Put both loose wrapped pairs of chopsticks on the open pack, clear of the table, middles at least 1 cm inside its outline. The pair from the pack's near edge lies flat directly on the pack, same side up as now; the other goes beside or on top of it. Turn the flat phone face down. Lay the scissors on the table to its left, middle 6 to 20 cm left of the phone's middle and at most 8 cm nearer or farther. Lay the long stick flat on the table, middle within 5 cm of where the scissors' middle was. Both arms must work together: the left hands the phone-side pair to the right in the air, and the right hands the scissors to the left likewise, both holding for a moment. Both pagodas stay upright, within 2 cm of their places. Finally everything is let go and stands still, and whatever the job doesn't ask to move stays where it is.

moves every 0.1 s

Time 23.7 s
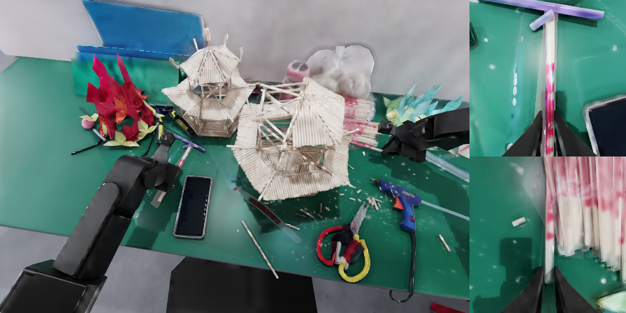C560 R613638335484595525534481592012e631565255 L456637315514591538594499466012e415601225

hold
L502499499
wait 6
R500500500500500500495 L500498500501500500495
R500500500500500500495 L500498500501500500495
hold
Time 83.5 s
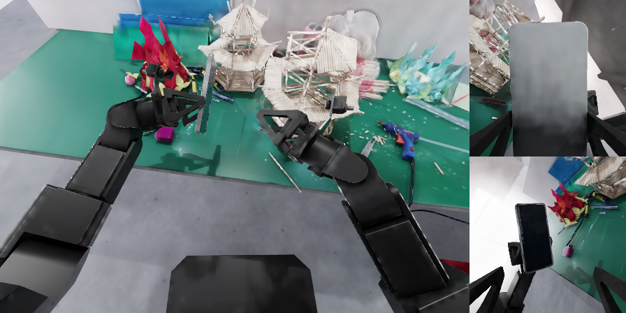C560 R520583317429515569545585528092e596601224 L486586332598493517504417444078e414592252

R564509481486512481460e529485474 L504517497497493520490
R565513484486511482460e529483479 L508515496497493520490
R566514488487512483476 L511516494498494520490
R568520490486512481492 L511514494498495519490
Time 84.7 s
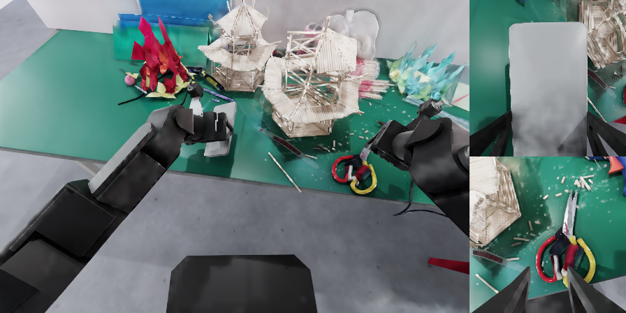C560 R588611320504590544584520450040e627575241 L492617335548578540588456481078e419592260

R539532540482511481500 L518515506496494519490
R534535532489508487500 L516519509495493520490
R526535522495505493500 L513522509495493521490
R513538504495504499500 L511520509495494519490
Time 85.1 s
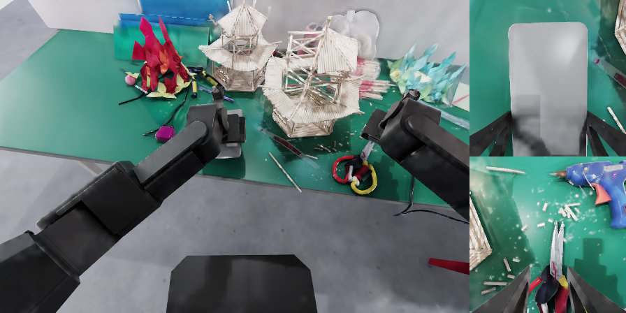C560 R598622333521592533582501443040e624573256 L497625338519591537598482494078e431590272

R511534501497503500500e487519492 L510519508495494517490
R509520497498502500500e493513491 L506516508497495514490
R507511495498503500500 L504513507498497510490
R506503498 L500512507499498505490
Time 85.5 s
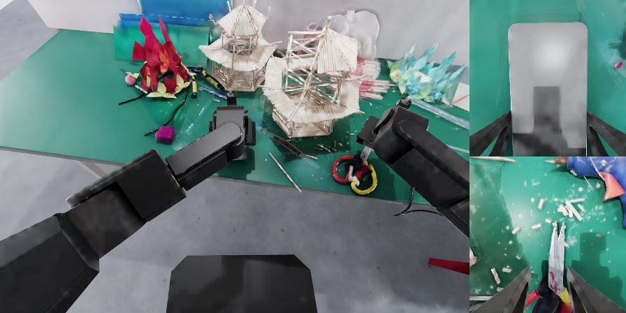C560 R599628333521593531582501442040e621577255 L500631339501594534600498500078e441587279

R506502498 L499512507
R505502498 L499512505
R505502498 L500513503
R504503498 L500509502e502499502
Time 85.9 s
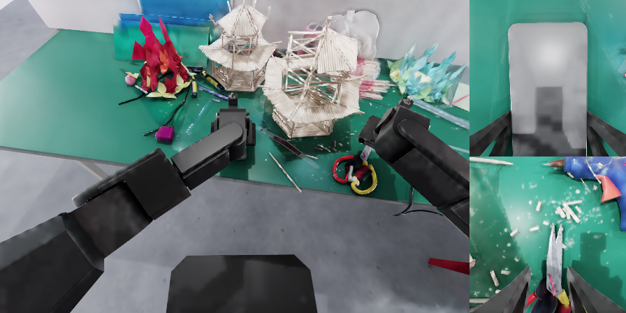C560 R600628333521593531581501441040e621577254 L500635342501594535600499500078e443588280

R502503498 L499505500e500498503
R501501499 L497502500
L497502499
L497502499
L497502499
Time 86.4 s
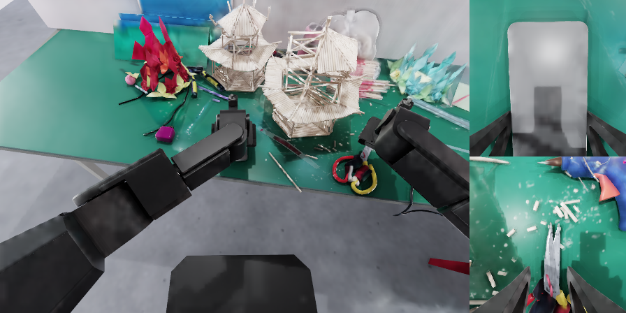C560 R600628333522593530581500441040e621577254 L500636342501594534600499501078e443588280

L498501500500500501523
L499501500500500501523
L499501500500500501520
L498501501
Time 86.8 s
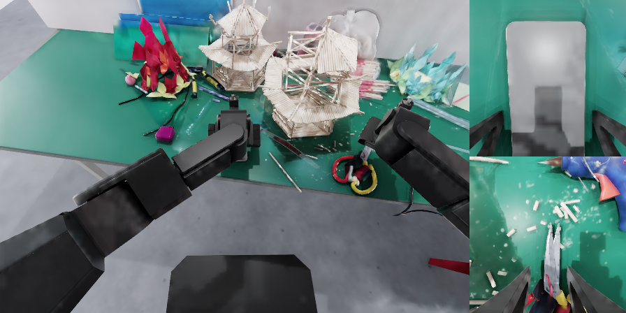C560 R600628333522593530581500441040e621577254 L501636341501594534600499500099e443587280

L498501501
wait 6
R500506496500502500500 L499491496
R500513493500504499500 L500481492
R499517493499503500500 L502464490503503493500
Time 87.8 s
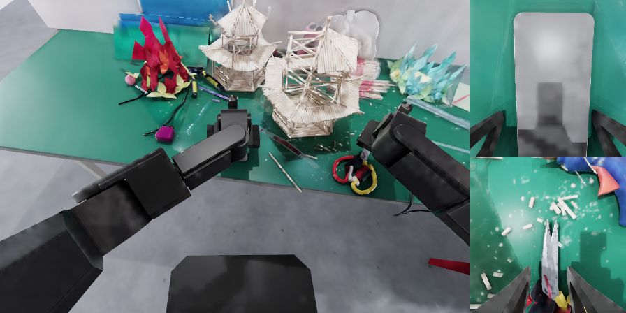C560 R600630332523592530579500439040e620578253 L499635339498595531600501503099e443587281

R499516496 L500452490506506487500
R502513499 L494451489509509477500
R502514499 L491454490511510469500
R500511498 L483461486510509469500e450513448
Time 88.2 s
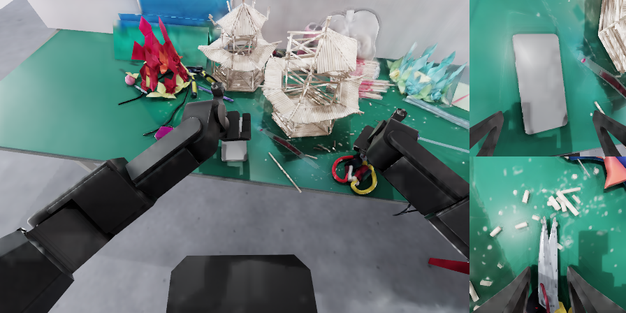C560 R601636331524592530579500438040e617581252 L497619336533586539594469488099e426589270

R500506498 L482461489510509470500e457509450
R500502499 L481456495511508470460
R500502499 L478458495511507470460
R500502499 L474462496511507472460
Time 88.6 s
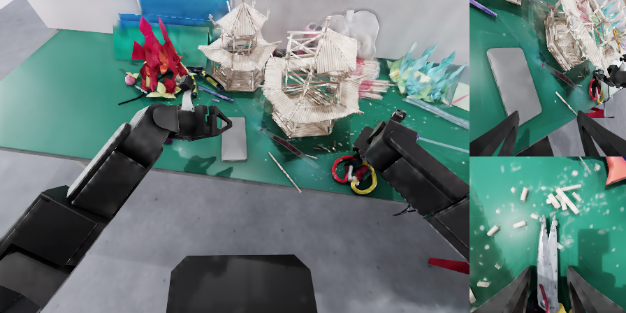C560 R601636331524592530579500438040e617582251 L492604332573555540568434468056e412591253

R500502499 L472465498510507473472
R500502499 L470468503508506474488
R500502499 L468473504507506474500
R500502499500500500460 L469474504507506474500
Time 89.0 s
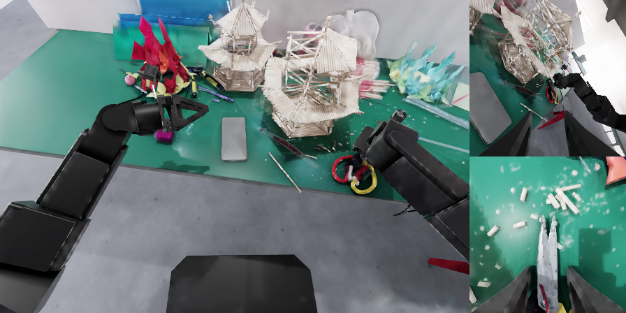C560 R601636331524592530578500438033e617582251 L483587331594513532529419449035e407591245

R500502499500500500460 L470477505506506474500
R498502499499500500475 L474479505506506475500
R498502499499500500482 L477481507505505478500
R499501500500500500482 L487482506505504483500
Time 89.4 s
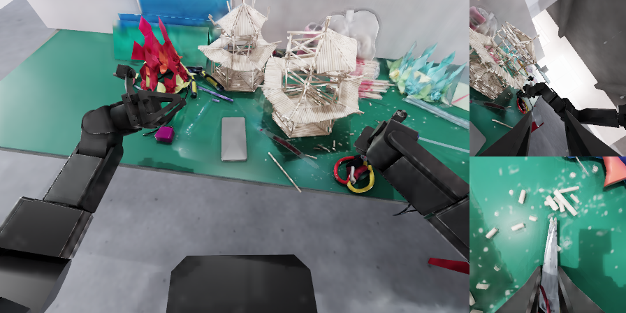C560 R601636331524592530578500438018e617582251 L473580331595479522495419442035e409592246

R499501499500500500482 L492485505504502489500e515507507
L496489503502501494500e511506502
R498501499 L499491502502499497500
L499492500
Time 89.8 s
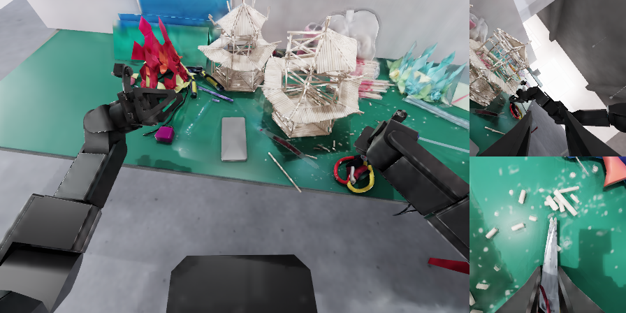C560 R601636331524592530578500438018e617582251 L472579332594472520489420441035e412593248

L499492500
L499492499
L499492499
L501494499
L501496499
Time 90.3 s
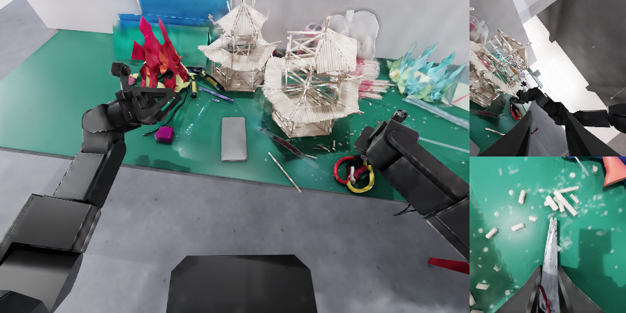C560 R601636331524592530578500438018e617582251 L471578333594472521489420441035e412593248

L501496499
L501497499
L501497499
L501498500
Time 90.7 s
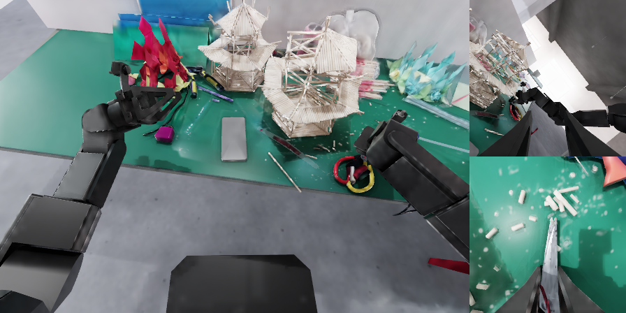C560 R601636331524592530578500438018e617582251 L471577333594472521489421440035e413593248

hold
hold
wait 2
R499492498
R499484496
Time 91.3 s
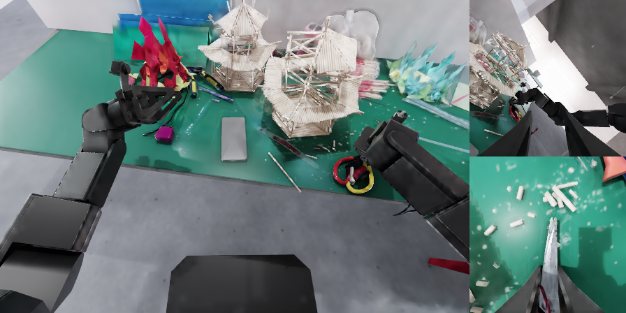C560 R600636330523593528578500437018e618582250 L471577333594471520489421440035e413593248

R499472492503497502490
R502460491508495503490
R503446482514492508490
R498437476518490513490
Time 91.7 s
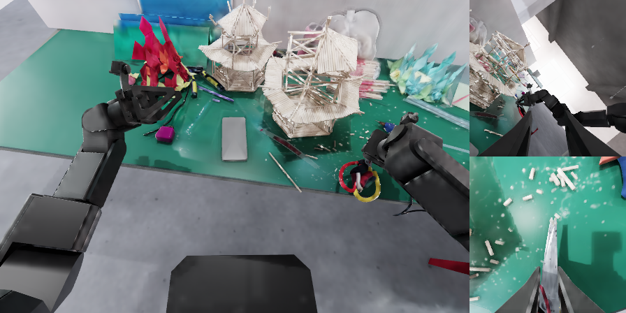C560 R596626321509593536582513445018e623579240 L471577333594471521489421440035e413593248

R487435476521488514490
R475436483522487516490
R460442493522488516490
R451449499521490515490e479521476
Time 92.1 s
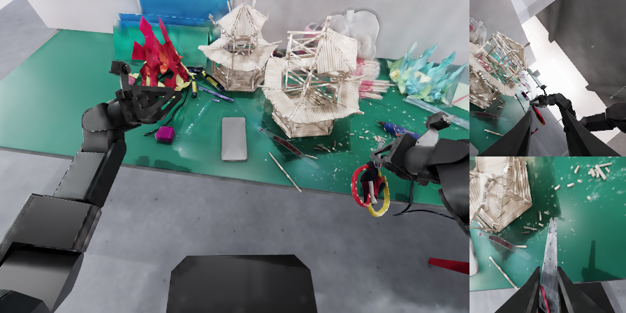C560 R583608313481580556584544466018e624580220 L471577333594471520489421440035e413593248

R439458504519489515490e470529491
R440463507518490514490
R441467510517490514490
R439469510517489514490
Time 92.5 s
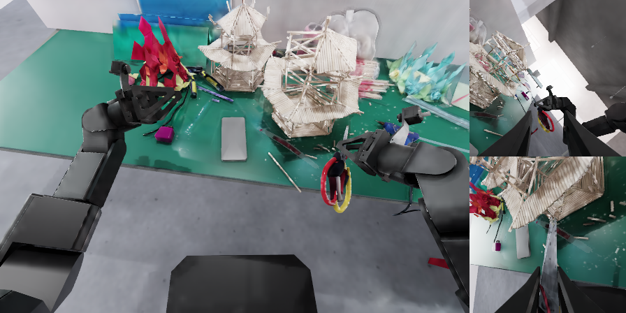C560 R557598313456561566575566490018e611592218 L471577333594471520489421440035e413593248

R437469511518489515490
R439467513518489515490
R441471515517489515490
R442476518517490514490e462519519
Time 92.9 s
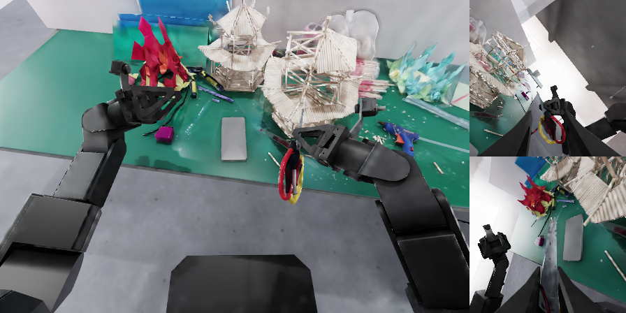C560 R530588316433532567557580519018e597600221 L471577333594471520489421440035e413593248

R443480520515490514490e460517523
R442480522515490515490
R444481526515491514490
R444485527514490513490
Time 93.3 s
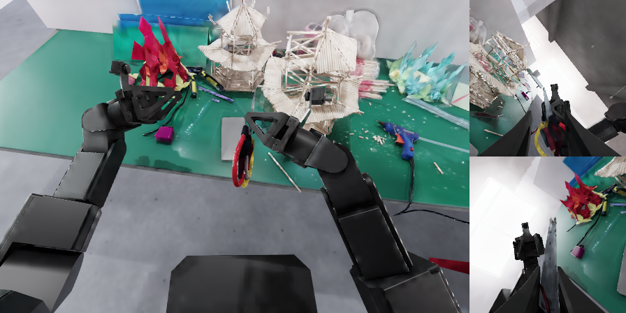C560 R507581320420505560537583541018e583606228 L471577333594471520489421440035e413593248

R446487526514490513490
R450489527513491512490
R464494523508494508490
R477496520505497505490
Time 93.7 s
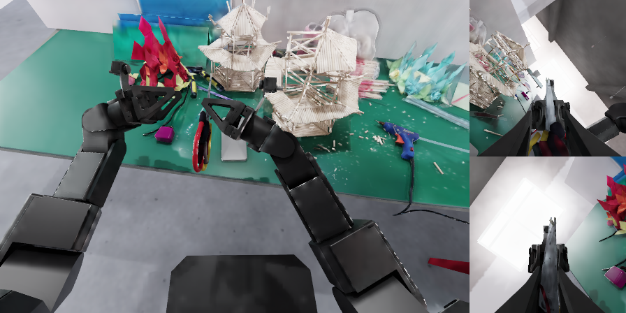C560 R485577327414481547514580558018e570607243 L471577333594471520489421440035e413593248

R494494512504499502490
R502494510
R506491508503501500490
R506490507503501501490
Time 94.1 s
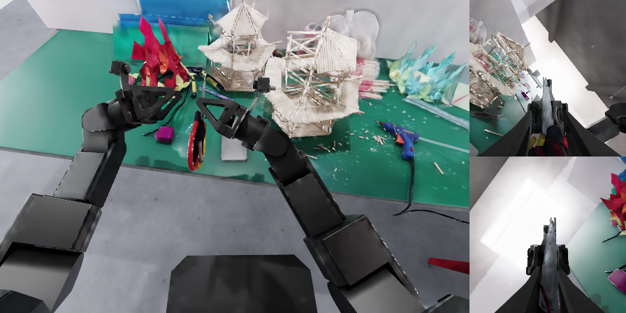C560 R482578328413479545512580559018e568606245 L471577333594471520489421440035e413593248

R506489507504501501490
R506490507503501500490
R506493506
R504496503
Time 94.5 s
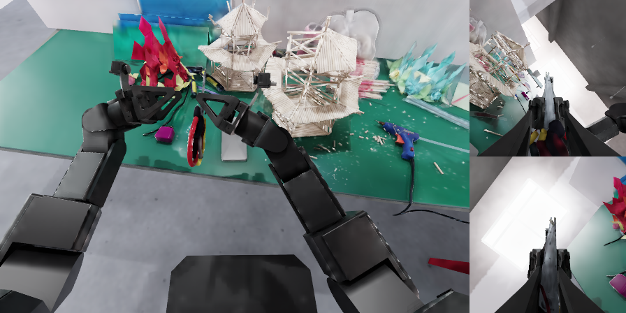C560 R483576329414478545512579561018e568606247 L471577333594471520489421440035e413593248

R503498501
R503498501
R502498501
R501498501
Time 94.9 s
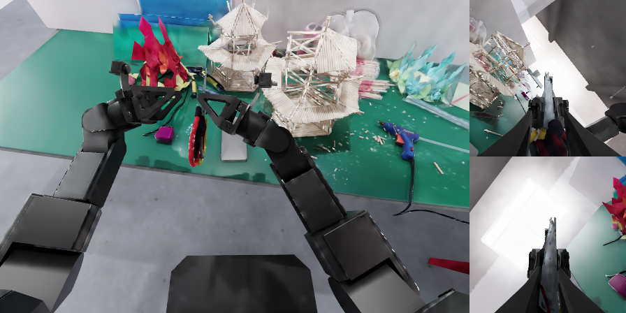C560 R483576329413478545512579561018e569606247 L471577333594471520489421440035e413593248

R501498500
R501498500
hold
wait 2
L511497502
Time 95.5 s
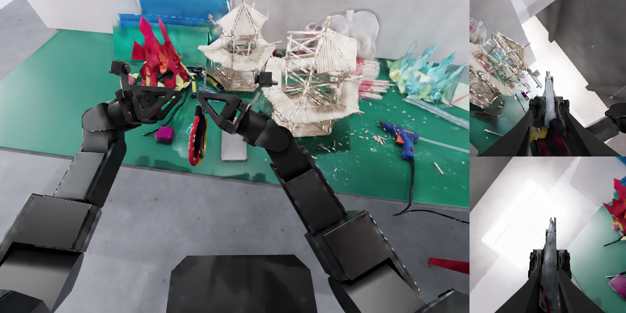C560 R483576329414478545512578561018e569606247 L472577333594472521489420440035e413594248

L523493504
L534487503
L539486502502502500500
L534489501502502500500e521507510
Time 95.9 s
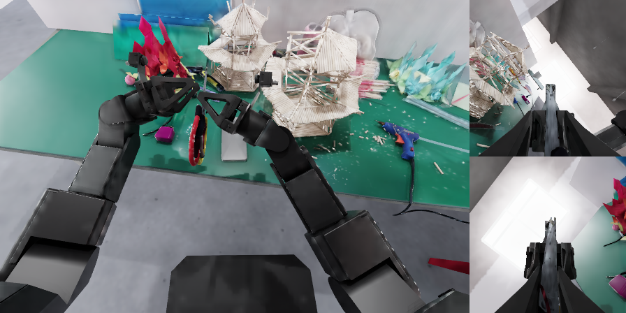C560 R483576330414478545512578561018e569606247 L483573336594472521490421440035e418595251

L528490501e518506509
L515494500
L504497499
hold
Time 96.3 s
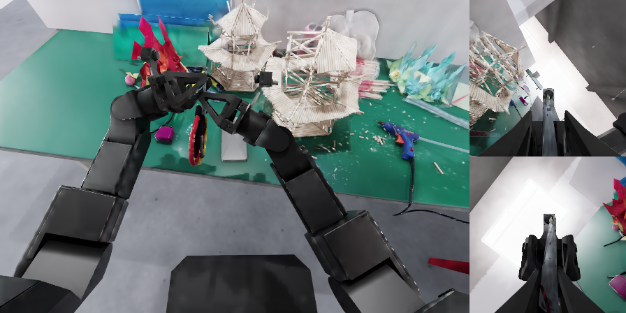C560 R483576330414478545512578561018e569606247 L488571336593471521489421439035e422597253

hold
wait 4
L501500499500501500464
L501500500500501500464
L501500500500500500479
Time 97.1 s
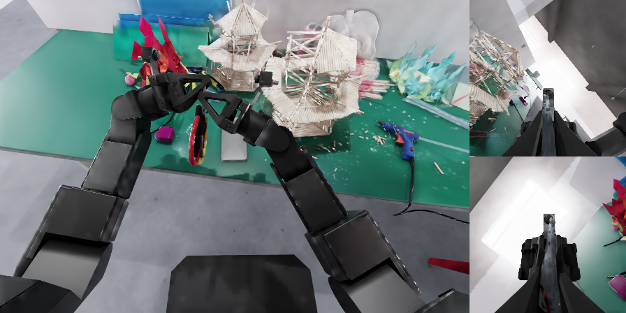C560 R483576330414478545512578561018e569606247 L489571336594471520489421439012e423597253

L500500501500500500488
L500501500500500500488
L500501500500500500488
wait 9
R499501500500500500524
R499501500500500500524
R499501500500500500520
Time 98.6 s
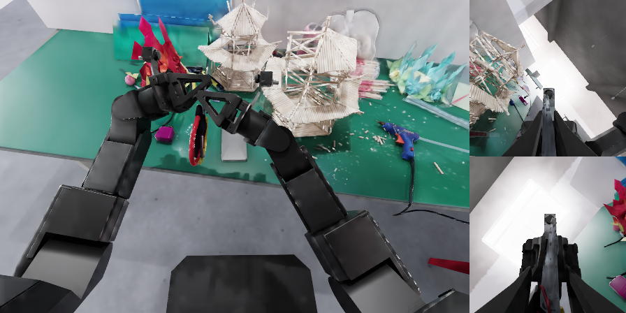C560 R483575329414477545511578562039e569606247 L489571336594471520489422439012e423596253

hold
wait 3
R505503491
R511505481
R524511466499500498500 L491502504
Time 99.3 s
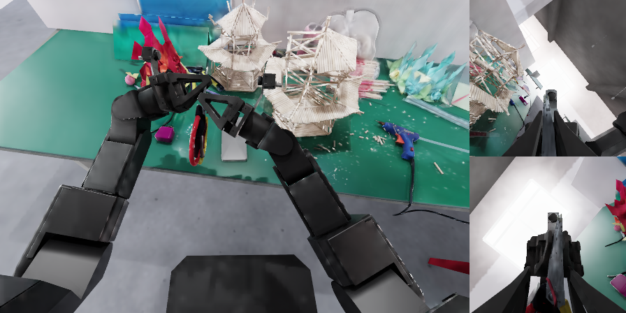C560 R486576326414477545511577562040e572606243 L489571335594471519488422439012e422596253

R535518456498500495500 L483504507499500501490
R541521467497501482500 L483514515497496511490
R541520481496501469500 L484522520497492521490
R542510490500500465500 L485524521497492524490
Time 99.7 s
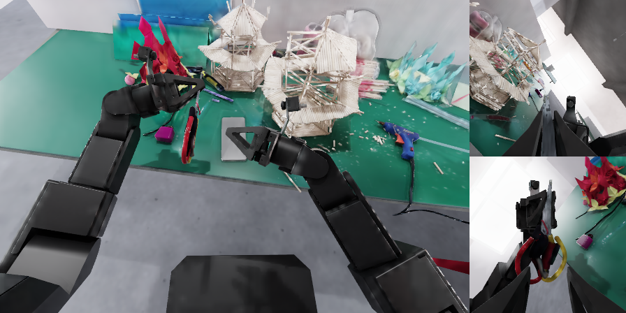C560 R501589315412511545537575555040e588604233 L484579341596491526508419443012e417593255

R542507491501499466500 L490525521497492525490
R545512494500499465500 L493524521498493525490
R547517493499499465500 L495522519498494524490
R541521491498498465500 L495521520498493524490
